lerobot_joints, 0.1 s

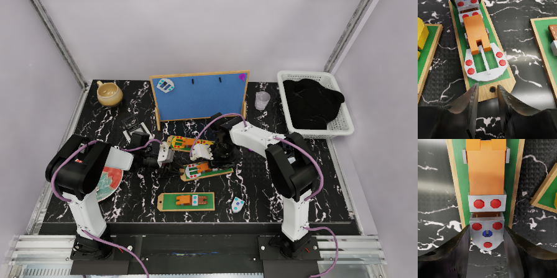R joints 33 114 78 -49 -14 -69, 308 -98 28, -4 25 -97, 98 21 1, 38. L joints -16 110 41 17 68 52, 281 69 25, -5 -95 -29, -100 6 -3, 22. Camera -124 -21 889, 54 -2 -84, 0 -100 2
{"right_j1.pos": 32.7, "right_j2.pos": 114.2, "right_j3.pos": 78.4, "right_j4.pos": -49.0, "right_j5.pos": -13.8, "right_j6.pos": -68.8, "right_grip.pos": 45, "left_j1.pos": -16.3, "left_j2.pos": 110.0, "left_j3.pos": 41.0, "left_j4.pos": 16.6, "left_j5.pos": 68.4, "left_j6.pos": 52.0, "left_grip.pos": 26}

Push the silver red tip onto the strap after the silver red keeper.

{"right_j1.pos": 33.8, "right_j2.pos": 114.4, "right_j3.pos": 78.8, "right_j4.pos": -48.4, "right_j5.pos": -14.3, "right_j6.pos": -67.3, "right_grip.pos": 30, "left_j1.pos": -16.3, "left_j2.pos": 110.7, "left_j3.pos": 40.8, "left_j4.pos": 14.0, "left_j5.pos": 67.2, "left_j6.pos": 52.7, "left_grip.pos": 26}
